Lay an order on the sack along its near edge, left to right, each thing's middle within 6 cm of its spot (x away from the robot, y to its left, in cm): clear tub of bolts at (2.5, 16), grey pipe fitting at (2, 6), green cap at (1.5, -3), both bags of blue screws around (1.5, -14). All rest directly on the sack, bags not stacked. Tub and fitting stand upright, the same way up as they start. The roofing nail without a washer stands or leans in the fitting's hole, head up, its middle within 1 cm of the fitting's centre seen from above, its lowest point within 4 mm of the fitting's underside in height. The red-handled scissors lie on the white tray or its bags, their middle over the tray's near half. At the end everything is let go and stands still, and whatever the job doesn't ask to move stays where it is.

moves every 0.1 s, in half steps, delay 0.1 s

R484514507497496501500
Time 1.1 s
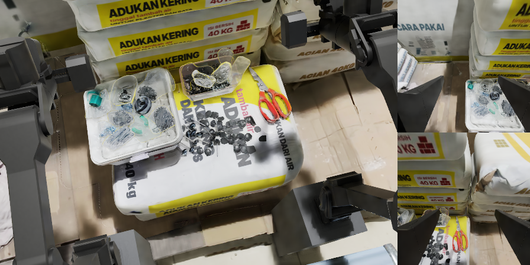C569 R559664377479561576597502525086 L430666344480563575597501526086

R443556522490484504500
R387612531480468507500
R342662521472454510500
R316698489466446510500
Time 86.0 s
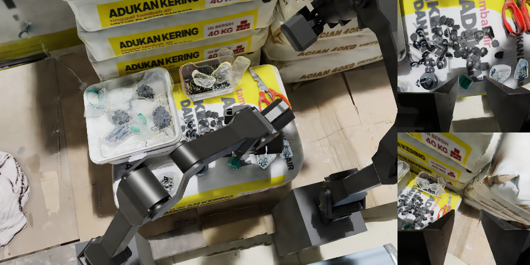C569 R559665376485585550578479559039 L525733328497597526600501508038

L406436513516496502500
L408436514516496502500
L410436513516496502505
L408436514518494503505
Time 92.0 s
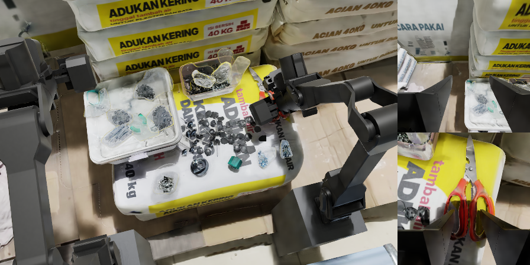C569 R554752366481592534590502544039 L430666344480563575597501525058

R499516502
R499510502500502500492
R500504500500502500492
R501500498500502500485
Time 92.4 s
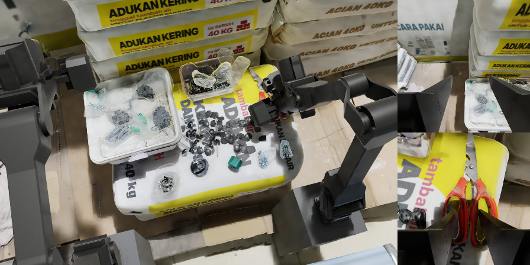C569 R554754366482592534590502543031 L430666344480563575597501525058

R500500500500500500485
R500500500500500500485
R503500499500500500485
R500500500500500500492
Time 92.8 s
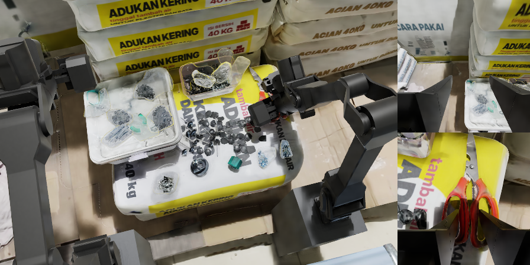C569 R554754366481592534590502543027 L430666344480563575597501525058

R500500500500500500492
R512484477500500500492
R523468455
R528448438500498500490
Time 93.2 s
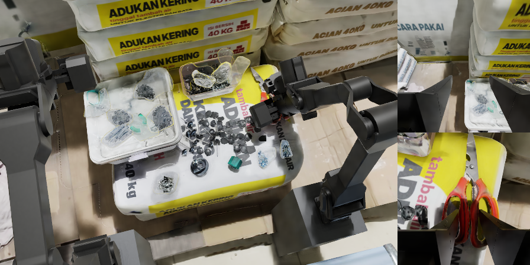C569 R557751362482592534590502543027 L430666344480563575597501525058

R528434433500496500490
R522424436498490499490
R518420440498488499490
R514424450499488497490
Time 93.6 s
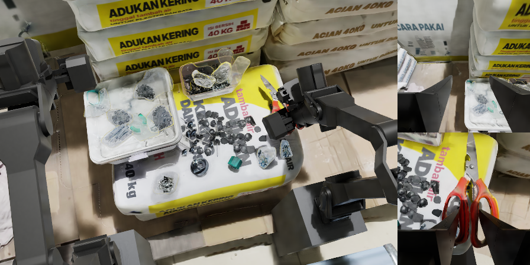C569 R561737350480593532588502548027 L430666344480563575597501525058

R513432458500490500490
R507460479500494500490
R503486493
hold
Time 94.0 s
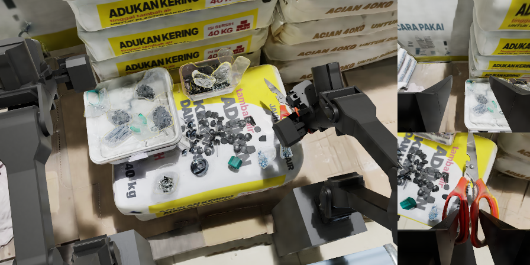C569 R563728344479593531585502552027 L430666344480563575597501525058

hold
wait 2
R497498503
R487492510500494500490
R473482517498486499490
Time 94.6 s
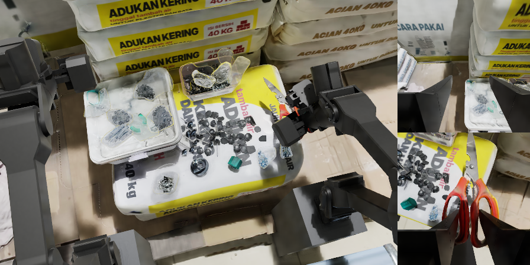C569 R562728345479593531585502552027 L430666344480563575597501525058

R461474527496480498490
R445470534496474498490
R430470538496468498490
R416468541496464498490
